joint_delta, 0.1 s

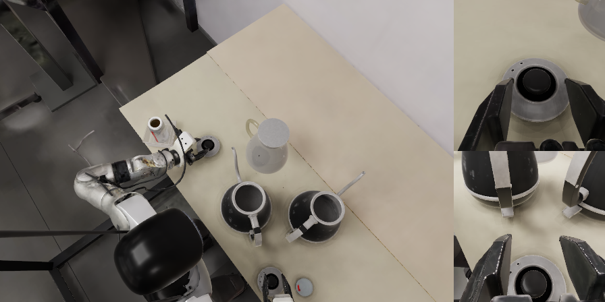R joints 29 -57 -17 -16 43 -6 56, 189 -186 89, 50 78 -38, 84 -54 1, 41. L joints 27 59 8 -29 -64 13 17, 257 262 52, 87 2 -49, 4 -100 2, 42. Camera 102 -88 996, 21 29 -94, 81 -59 0

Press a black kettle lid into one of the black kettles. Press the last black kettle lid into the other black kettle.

R533511500521467495487499 L504500499498508502506499
